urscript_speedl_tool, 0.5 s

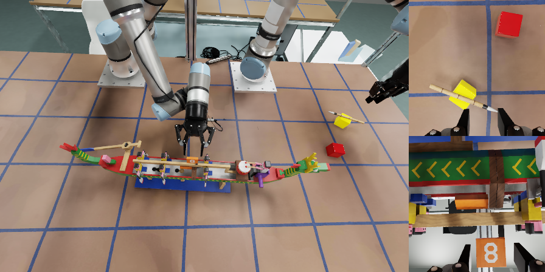R -4 515 228, -4 27 -96, 100 0 -5, 49. L 721 486 474, 0 100 0, -100 0 -3, 33. Camera 706, 6 86 50, 100 -6 0

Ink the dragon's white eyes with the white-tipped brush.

speedl(in_tool([-0.001, 0.000, -0.010, 0.00, 0.00, 0.00]), a=5) # right
rq_move(114) # right
speedl(in_tool([0.000, 0.000, 0.000, 0.00, 0.00, 0.00]), a=5) # left
rq_move(159) # left
